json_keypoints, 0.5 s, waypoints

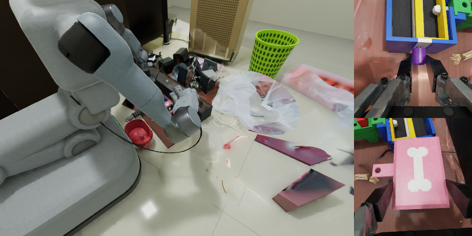R 409 26 69, 5 62 -78, 100 -6 2, 75. L 399 252 39, -16 -57 -80, -97 -5 23, 19. Camera -97 -660 893, 43 53 -74, 77 -63 0
{"right": {"points": [403.4, -48.9, 163.3, 361.8, 28.4, 68.7, 456.4, 23.2, 70.3]}, "left": {"points": [418.2, 321.0, 135.5, 380.2, 251.5, 43.3, 417.9, 253.4, 34.5]}}

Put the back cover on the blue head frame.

{"right": {"points": [398.0, -41.2, 161.1, 376.8, 35.6, 67.5, 430.7, 32.5, 68.3]}, "left": {"points": [418.1, 321.3, 135.4, 389.2, 252.2, 41.0, 408.6, 253.3, 36.4]}}
